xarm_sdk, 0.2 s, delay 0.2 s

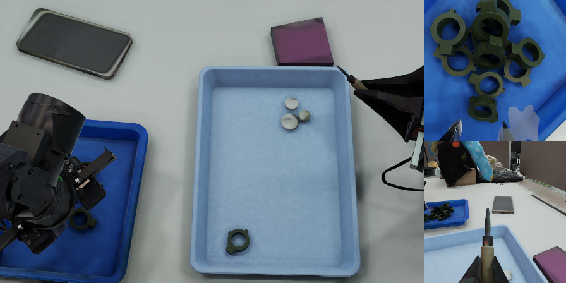R 459 -177 121, 32 95 0, 95 -32 -4, 10. L 342 175 50, 23 -4 -97, 62 -77 18, 37. Camera 12 -18 860, 46 3 -89, 0 -100 -3
right.set_servo_cartesian([459.4, -176.6, 120.6, -95.1, -87.8, -13.7])
right.set_gripper_position(92)
left.set_servo_cartesian([342.1, 174.9, 50.0, 169.3, -8.8, 40.4])
left.set_gripper_position(336)

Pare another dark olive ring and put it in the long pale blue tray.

right.set_servo_cartesian([459.4, -176.5, 120.7, -95.0, -87.8, -13.9])
right.set_gripper_position(0)
left.set_servo_cartesian([343.8, 175.6, 37.0, 170.1, -8.0, 41.1])
left.set_gripper_position(327)
